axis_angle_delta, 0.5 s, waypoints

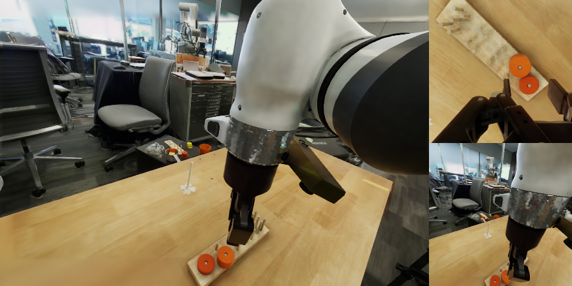R 509 367 117, 0 0 -100, -69 72 0, 48. Camera 380 560 399, 67 -60 -45, -61 -78 12

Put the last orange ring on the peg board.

done
